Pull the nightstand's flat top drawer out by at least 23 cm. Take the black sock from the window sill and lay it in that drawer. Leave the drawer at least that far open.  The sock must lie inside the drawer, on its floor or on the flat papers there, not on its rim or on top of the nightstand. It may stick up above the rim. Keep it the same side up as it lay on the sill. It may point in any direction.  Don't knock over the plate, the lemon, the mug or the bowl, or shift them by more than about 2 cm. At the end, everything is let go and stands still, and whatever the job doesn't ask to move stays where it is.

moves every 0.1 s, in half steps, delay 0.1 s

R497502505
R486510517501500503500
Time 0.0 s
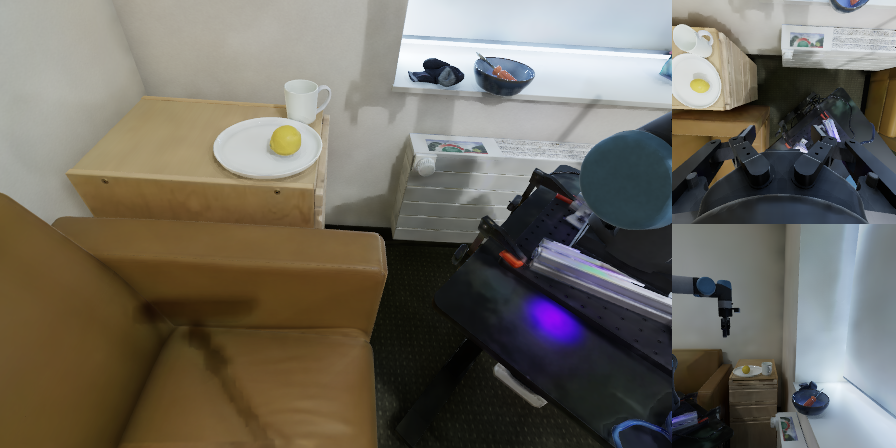C545 R579521405501600502600499504085

R471522538501502506500
R450536563501502510500
R429556590500502514500
R408576610501502517500
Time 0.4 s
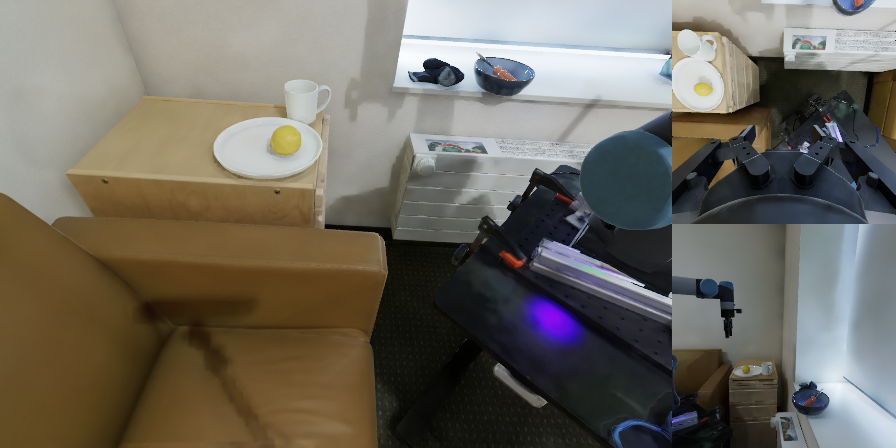C545 R576523409499600502600501503085

R389596629500502522500
R375618641501504524500
R361640646502504527500
R354660647501504529500
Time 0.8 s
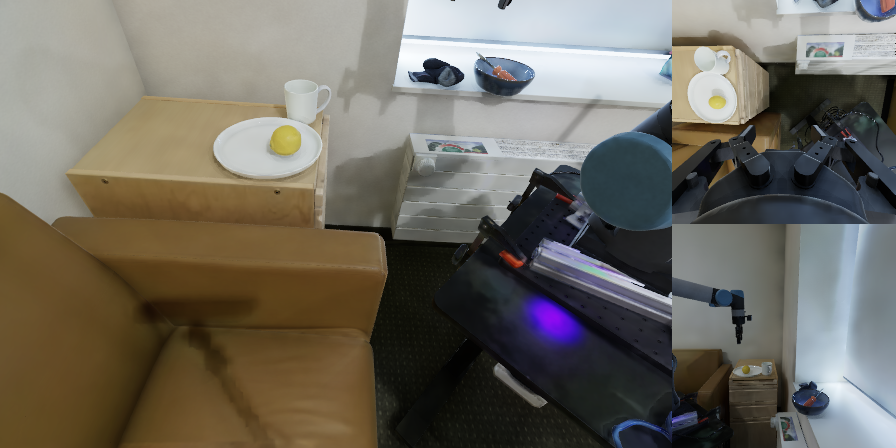C545 R565531422492600503600508502085

R387630610499502523500
R384644604498502525500
R382660596500502526500
R373686592499502531500
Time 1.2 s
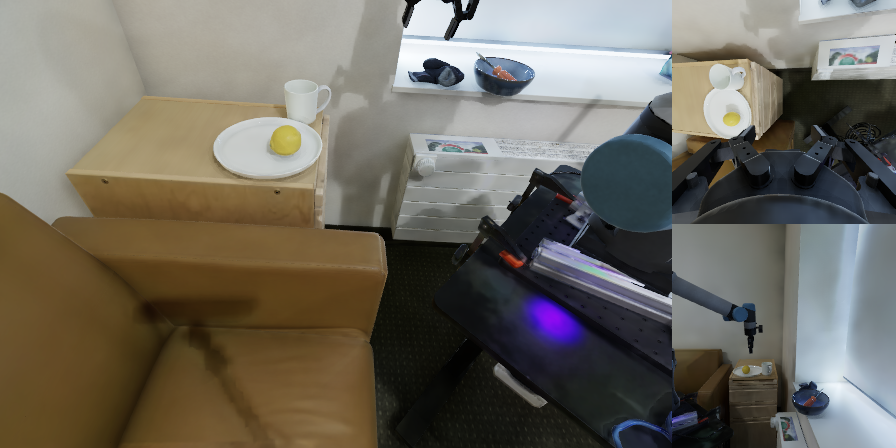C545 R548550440480598503598520501085

R367710586498502532500
R397668560498500525500
R403676545498500525500
R407682531497500524500
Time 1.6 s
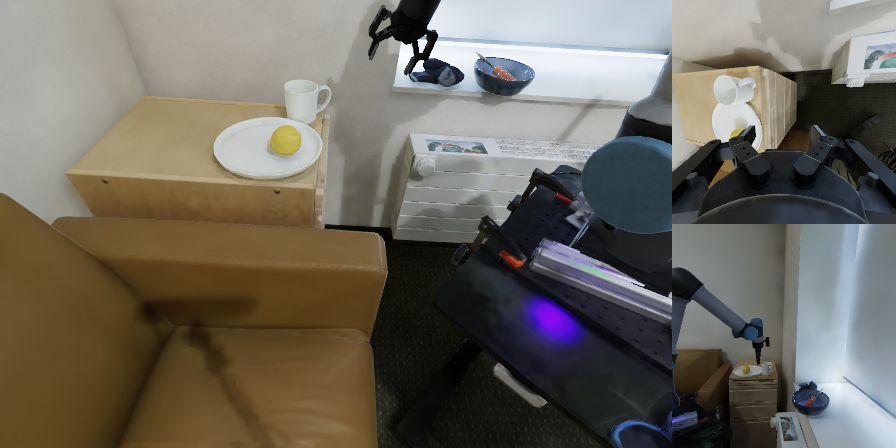C545 R533572451468595504595532500085

R407694519497500527500
R411702505496498528500
R418698491496498528500
R430686479496498526500
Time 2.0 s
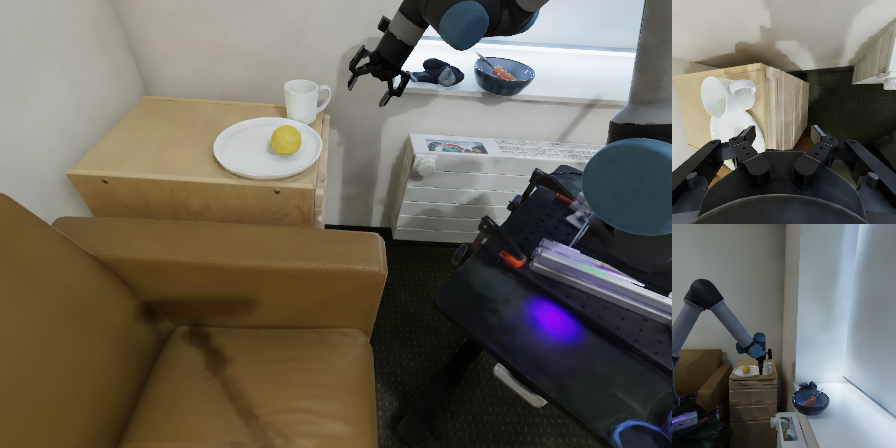C545 R522594455458591503591542500085

R443666471495498523500
R455642466495498518500
R466614469498498515500
R477582473498498511500
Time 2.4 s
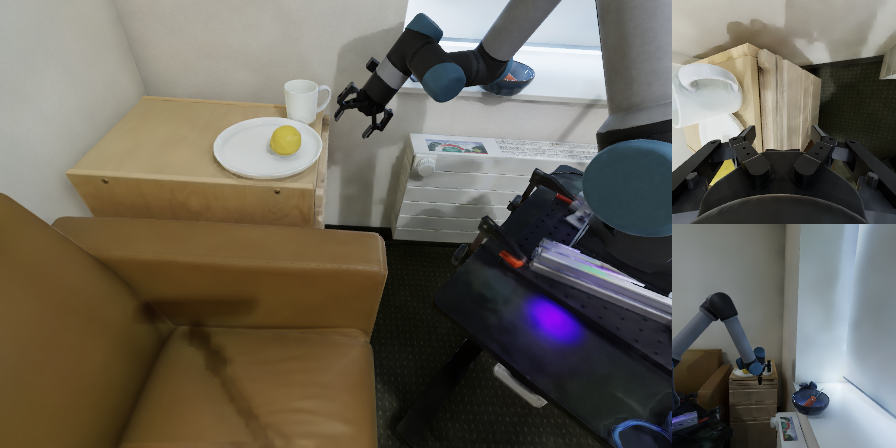C545 R516612453450586501586550500085

R485554479498498506500
R491532485
R495518490
R497510493
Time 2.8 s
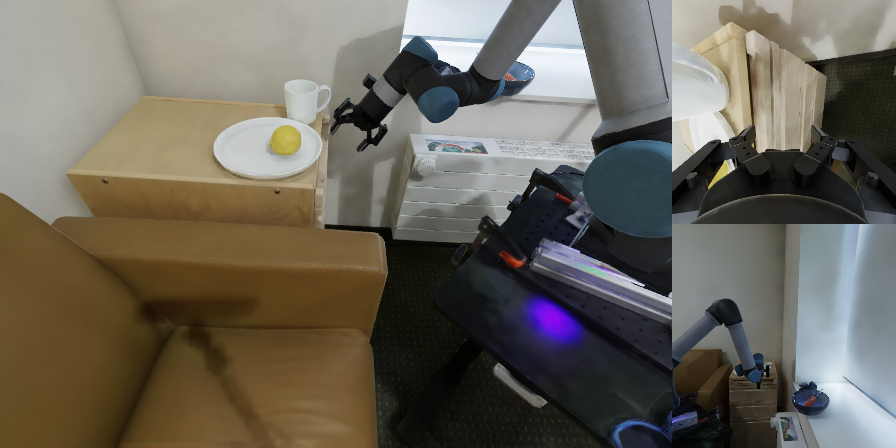C545 R513621450446584501584554500085

R499506494
R499504494
R499502497
hold
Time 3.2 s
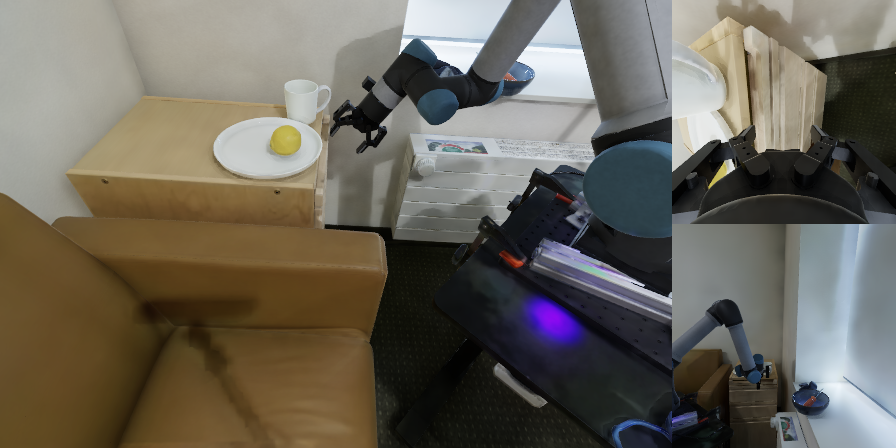C545 R513623449446584500584554500085

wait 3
R492508497
R483516496
R477526495
R470530495
R468534494
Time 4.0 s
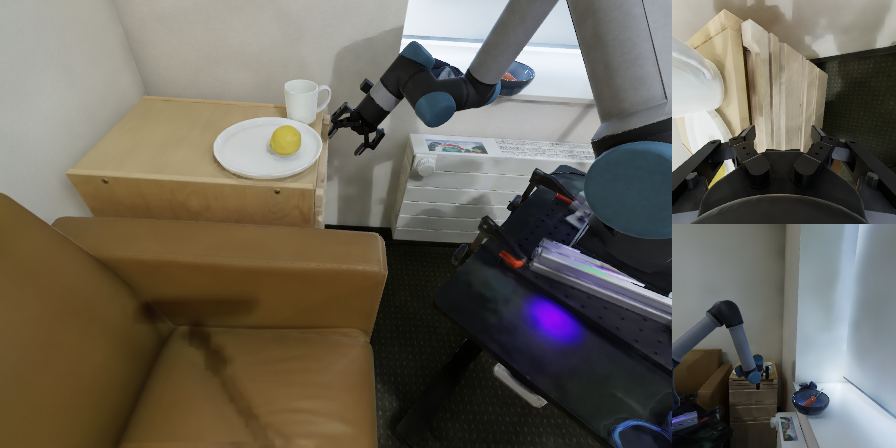C545 R511624449446584500584554500085

R470532495
R476534497
R484538499
R493532500
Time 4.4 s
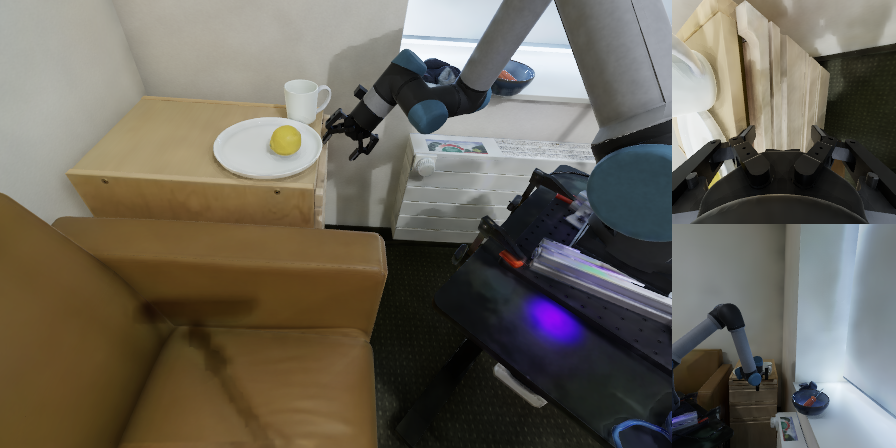C545 R508628448446584500584554500085

R500526500
R515518502
R528514501
R528510501
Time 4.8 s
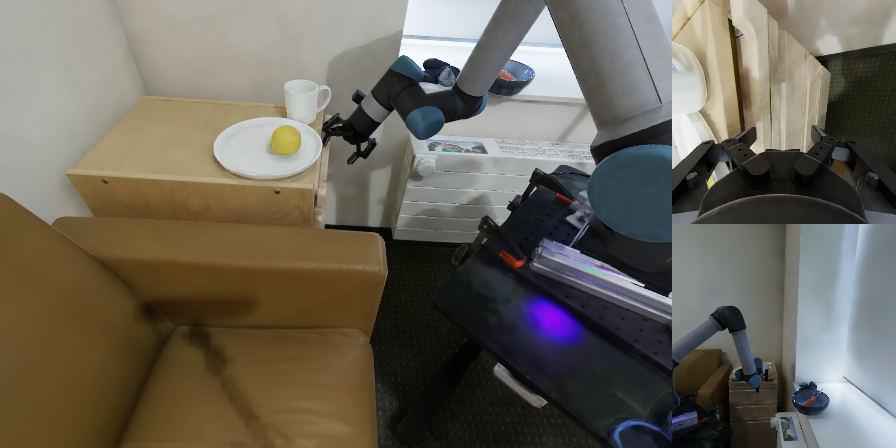C545 R507631448445584500584555500085

R537508502
R542506501
R547504501
R551502502
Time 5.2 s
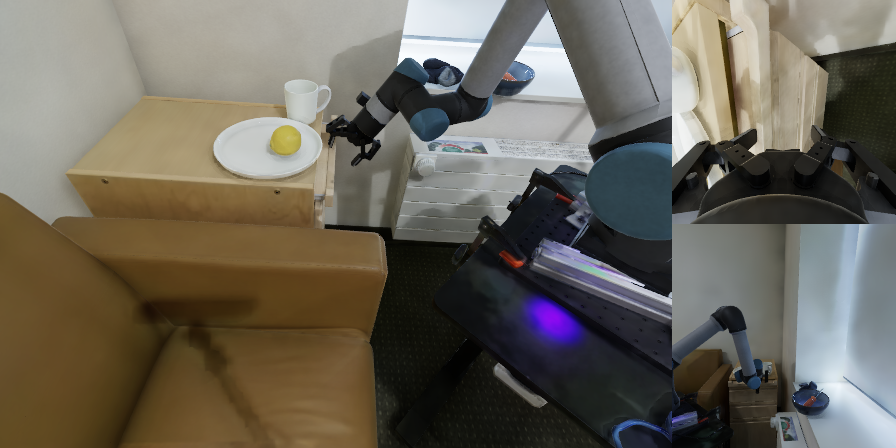C545 R510632448446584500584554500085

R554500501
R554500501
R554498501
R554498501
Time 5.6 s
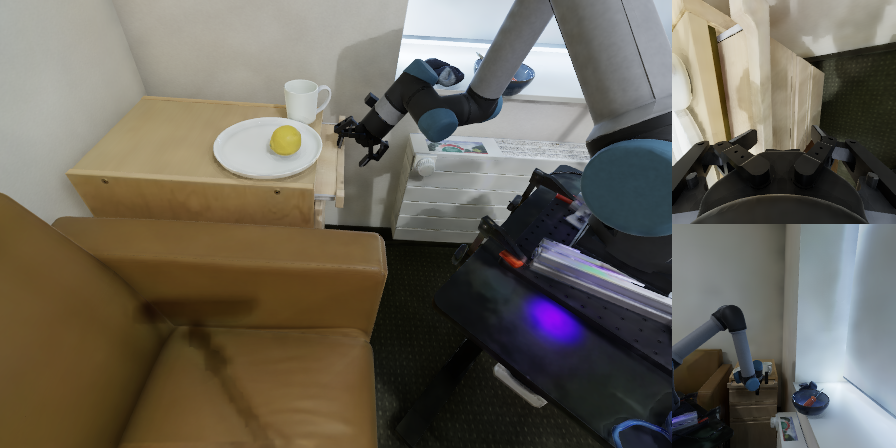C545 R515632448446584500584554500085

R547498501
R547498501
R547498501
R548498502
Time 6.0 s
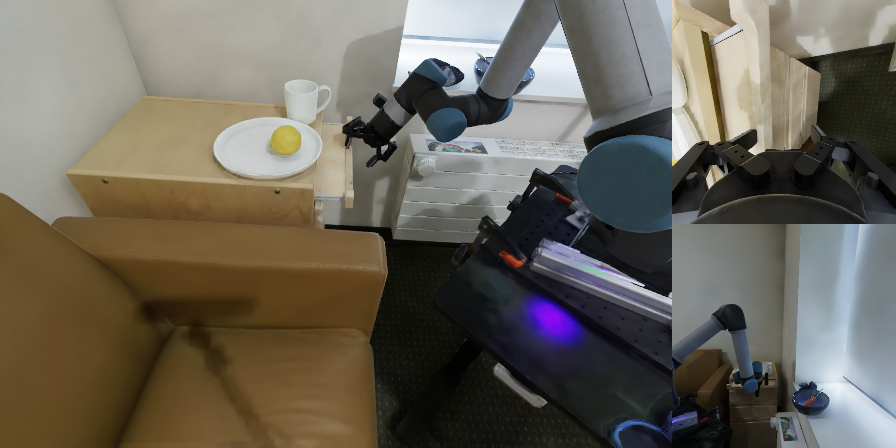C545 R521632448446584500584554500085

R551498502
R551498502
R553500503
R554500501
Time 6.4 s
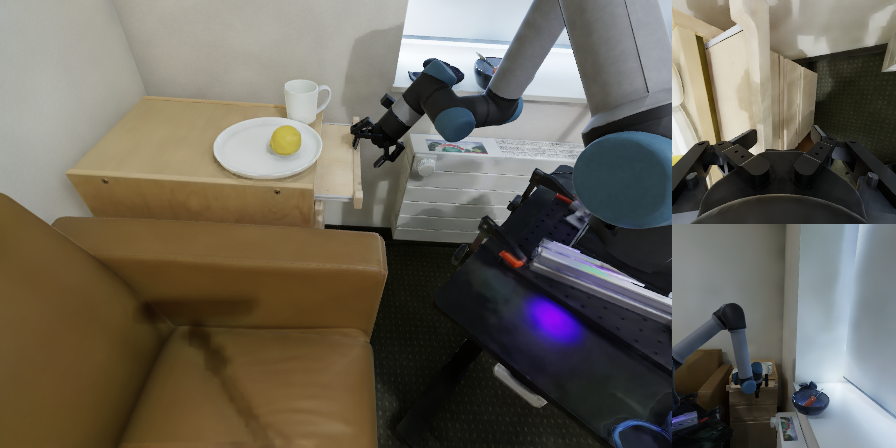C545 R527632448446584500584554500085

R554500501
R546498503
R546498503
R546498503
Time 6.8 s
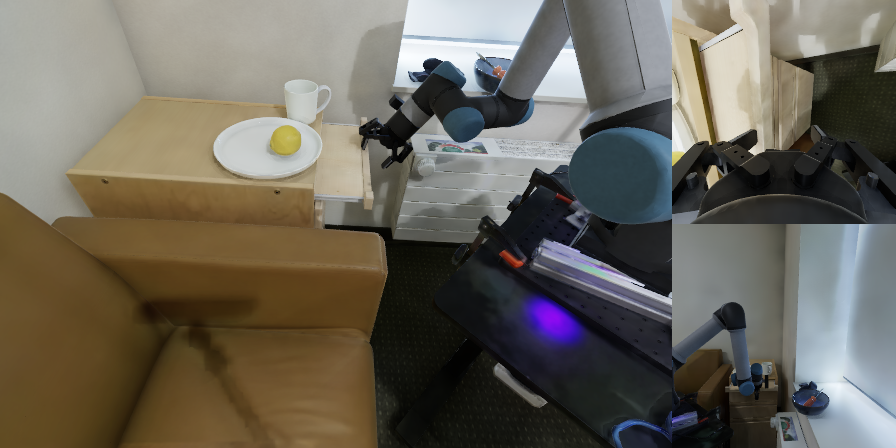C545 R533633448446584500584554500085

R548498502
R553498503
R553498503
R556498502
